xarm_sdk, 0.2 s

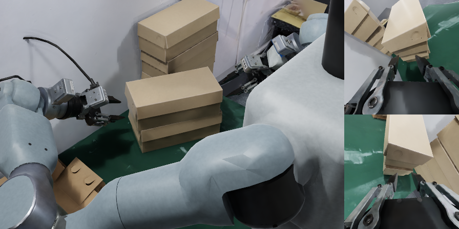R 379 -255 133, 61 39 -69, 79 -40 47, 40. L 530 19 136, -11 -84 -54, -78 41 -47, 45. Camera -171 561 888, 51 -55 -66, -73 -68 0
right.set_servo_cartesian([378.9, -254.9, 132.6, 145.6, -33.5, 83.6])
right.set_gripper_position(331)
left.set_servo_cartesian([530.1, 19.2, 136.3, -138.6, -44.3, -149.3])
left.set_gripper_position(377)

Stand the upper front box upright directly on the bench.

right.set_servo_cartesian([379.2, -254.1, 133.5, 145.4, -33.4, 83.7])
right.set_gripper_position(335)
left.set_servo_cartesian([530.2, 21.6, 132.3, -139.2, -44.3, -148.6])
left.set_gripper_position(371)
